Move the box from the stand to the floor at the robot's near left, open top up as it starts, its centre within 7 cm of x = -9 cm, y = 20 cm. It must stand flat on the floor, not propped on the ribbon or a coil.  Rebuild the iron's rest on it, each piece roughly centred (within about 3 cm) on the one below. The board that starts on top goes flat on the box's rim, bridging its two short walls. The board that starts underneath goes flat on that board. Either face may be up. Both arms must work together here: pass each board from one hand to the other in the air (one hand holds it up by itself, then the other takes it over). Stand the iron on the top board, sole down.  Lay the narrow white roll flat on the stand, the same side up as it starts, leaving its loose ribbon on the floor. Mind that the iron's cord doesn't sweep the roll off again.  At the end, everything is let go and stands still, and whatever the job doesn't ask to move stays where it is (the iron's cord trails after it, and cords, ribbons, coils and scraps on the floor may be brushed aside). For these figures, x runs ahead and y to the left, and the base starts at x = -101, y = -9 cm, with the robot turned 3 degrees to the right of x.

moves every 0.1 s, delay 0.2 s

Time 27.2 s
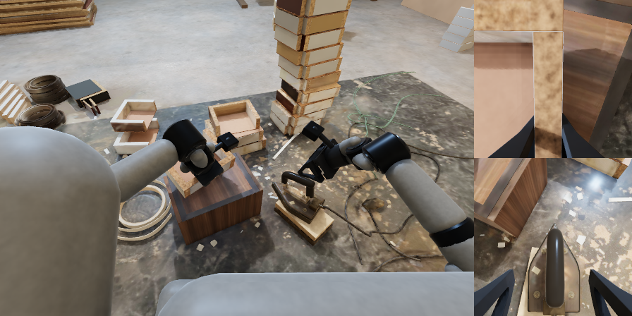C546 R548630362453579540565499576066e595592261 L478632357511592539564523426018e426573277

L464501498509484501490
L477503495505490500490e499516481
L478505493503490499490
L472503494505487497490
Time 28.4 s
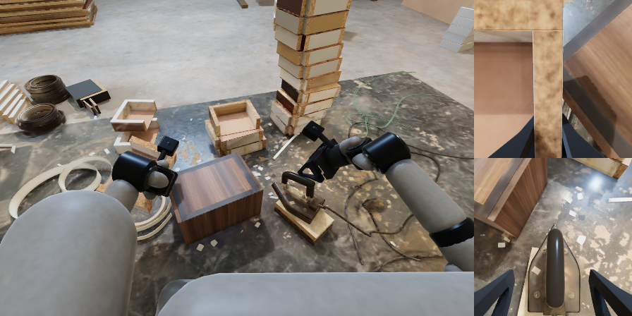C546 R548630362453579540565499576066e595592261 L443634354486581556592531477018e430595252

L474507490504487494490
L476505492503488496490e521516489
L479509488502488496490e525517490
L480514483502486493490
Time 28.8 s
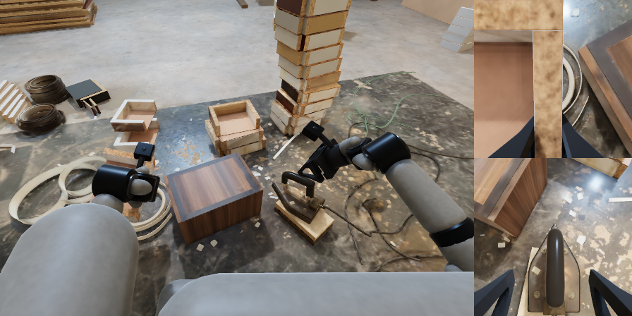C546 R548630362453579540565499576066e595592261 L431636350481580557596526496018e435601245

L482511486501488495490
L489515483499489495490
L492517479499488494490
L490518477499488495490
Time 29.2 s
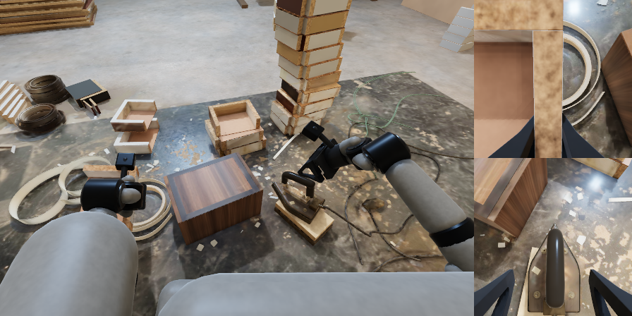C546 R547630362453579540565500576066e595592261 L422641344476581554597519514018e445606241

L500522476497490494490e527511492
L506523475496491494490e529510493
L507524473496491493490
L505516482497494496490
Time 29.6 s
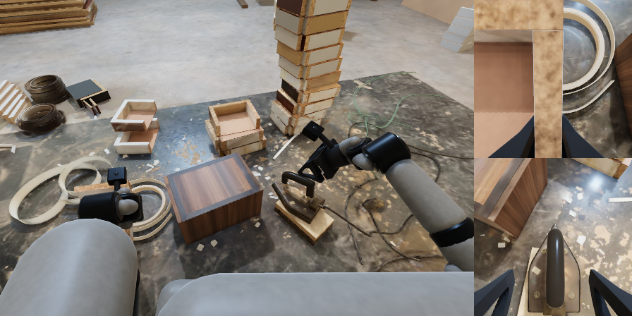C546 R548630362453579540565500576066e595592261 L420649336474584548595513528018e454610238

L505516482497495496490
L507519479497494495490
L508525472495492494490
L505518479496494496490e522504497
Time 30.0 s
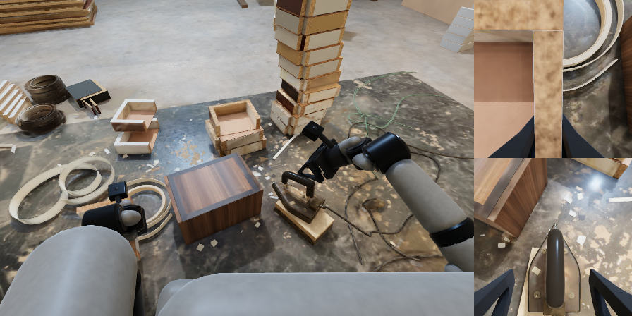C546 R548630362453579540565500576066e595592261 L422656328477588542593507536018e461611235

L506517481496494496490e522503498
L507516482497494496490
L508518480497494496490
L505517481496494496490
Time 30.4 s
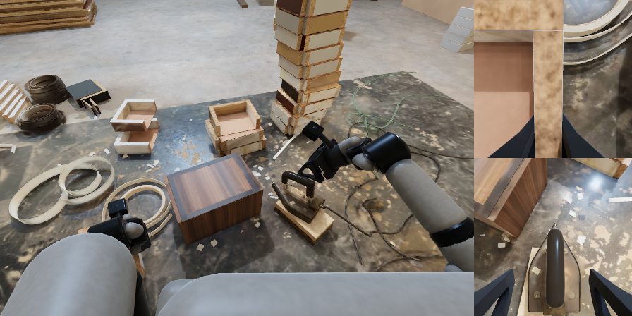C546 R548630362453579540565500576066e595592261 L425664319479591535590504543018e469612233

L504512487497496497490
L503508491499497498490
L503507491499497498490
L502508491498497499490
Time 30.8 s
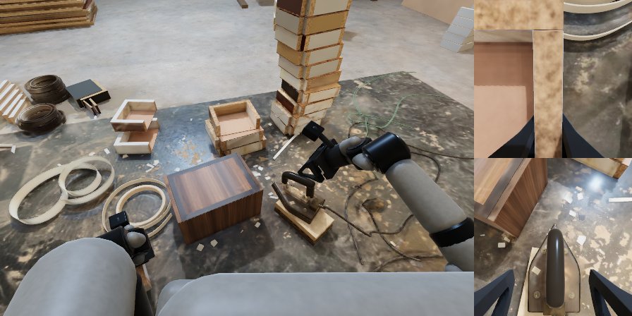C546 R548630362453579540565500576066e595592261 L427669313482593530588502548018e473613232

L502507492498498499490
L502505494
L501506493499498499490e510501501
L501506494e511501503
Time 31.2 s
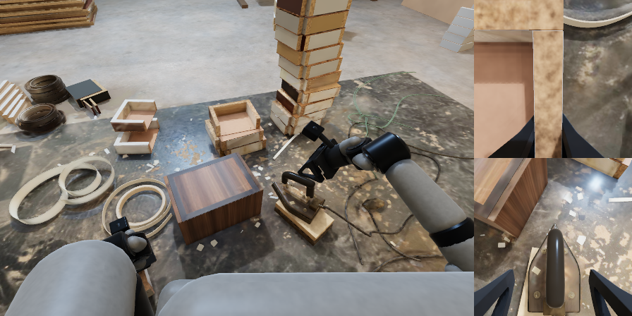C546 R548630362453579540565500576066e595592261 L428672310483595528586501551018e475613231

L502504496500498498490
L502502498
hold
hold
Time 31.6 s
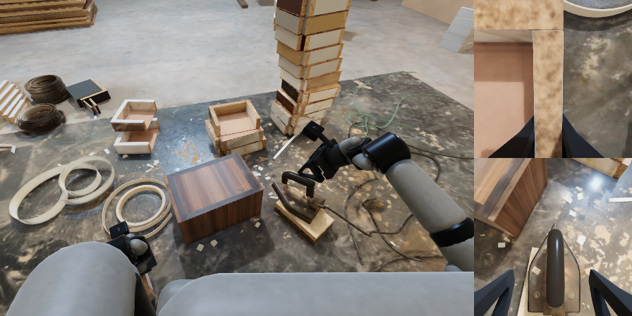C546 R548630362453579540565500576066e595592261 L428674308484595527585500553018e478613232

hold
R501512501 L499507502
R501513501e497504499 L499507502e498501503
R501520502500501500500 L498510505
R501528503 L498512508
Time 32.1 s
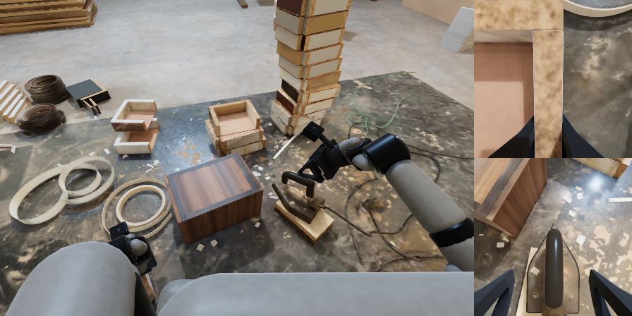C546 R548632362453579540564500576066e595592261 L428675308484595526585499553018e478613232

R501539502500502500500 L497515510500500501490
R500530500 L498510507
R498523500 L499503504
R499522502 L500501501
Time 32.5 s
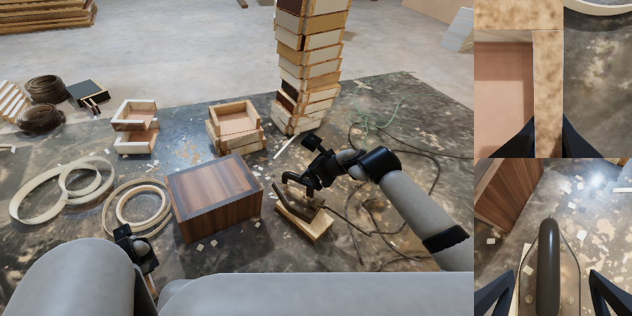C546 R549642363454579539565500576066e593594260 L428680310484595526585499553018e477613234

R498516502501501500460 L500501501500500500540
R499508500500501499460 L501502501500500500540
R498501501501500499460 L501501502500500500537
R499500502501500500468 L501502500500500500517
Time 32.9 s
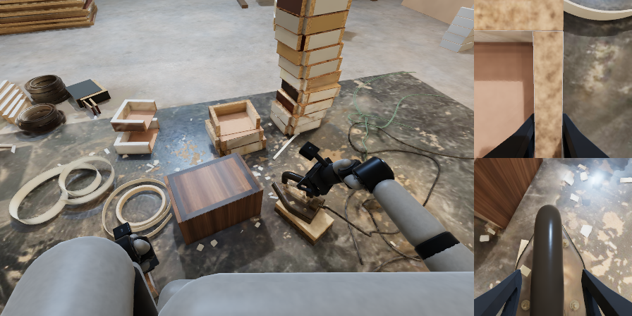C546 R550649363454579539565501576043e591596259 L427680311484595527585499553032e477613235

R500500502501501500477 L501502500
R500500502501501500476 L501502499
R499500502501500500476 L500502499
R499500502 L501502499
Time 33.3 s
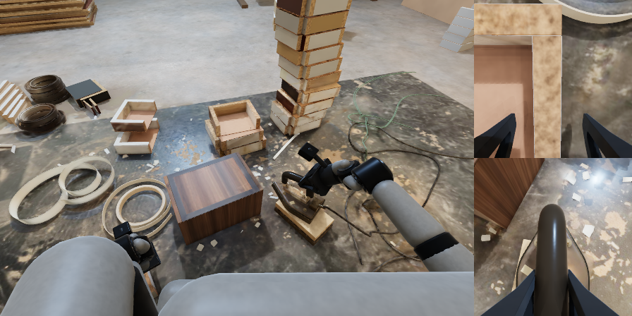C546 R549650362453579539565501576025e591596259 L427680311484595527585499553058e477613235

R498499502 L499492502502501502500
R499499502 L496482505504501503500
R497492506503500500490 L493472508506502504500
R496485511505500500490 L493469508506502504500
R495483512506499501490 L494472506506502503500
R493476516508499501490 L495473508506503503500
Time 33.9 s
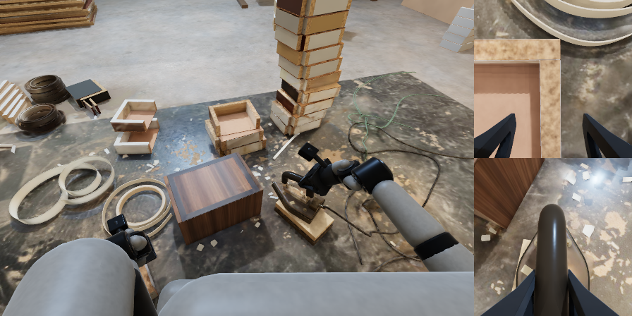C546 R549650362453579539565501576025e591596259 L425671314479592534585500552058e477613234

R491470520510498501490 L497472511506504503500
R490465523511498502490 L498473513506504503500
R490460525512498502490 L502475518505505502500
R489455527513498502490 L506477523505507501500
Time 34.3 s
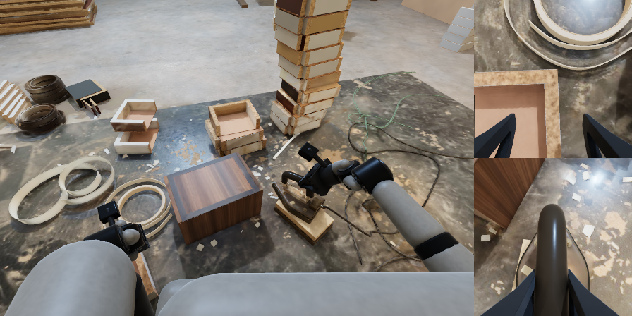C546 R549650362453579539565501576025e591596259 L422658318475587543587501549058e475613232

R489451529514497502490 L507476528506508501500
R489444524514497502490 L512480530504509501507
R490438518514496502490 L514484531503509501507
R491435515513496502490 L515485533503510501500
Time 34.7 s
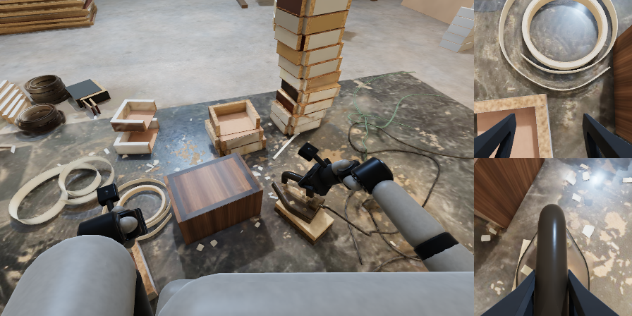C546 R549649362453579539565501576025e591596259 L423649327476583550591500542059e471613234

R494446505512496501490 L513487532502510501500
R496457495512495501490 L514487532502510500500
R494465487510494501490 L514487531502509500500
R492470482509493501490 L512490526502508501505
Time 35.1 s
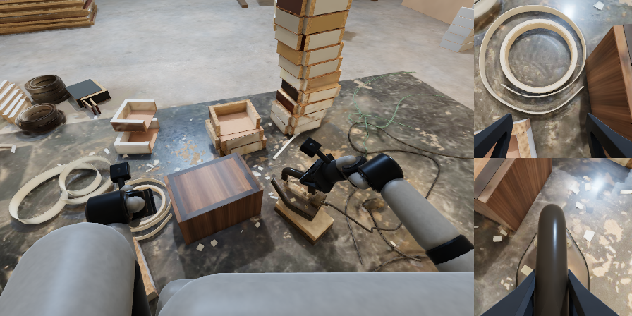C546 R548641358452578540562498578025e594595255 L428642340482580557595500530064e465612240

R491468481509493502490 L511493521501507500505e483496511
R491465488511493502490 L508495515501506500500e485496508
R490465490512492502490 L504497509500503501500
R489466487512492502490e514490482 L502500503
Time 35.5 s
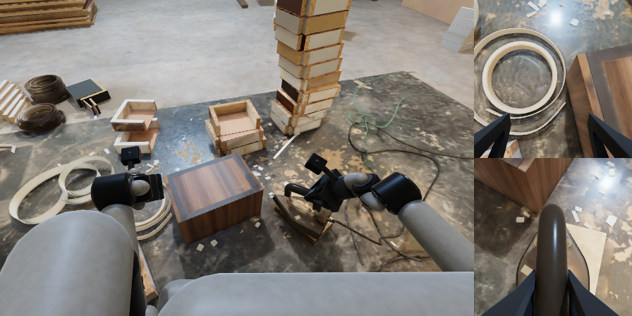C546 R548643343450579535558501582025e599594244 L433637349488579561598499520068e460611246

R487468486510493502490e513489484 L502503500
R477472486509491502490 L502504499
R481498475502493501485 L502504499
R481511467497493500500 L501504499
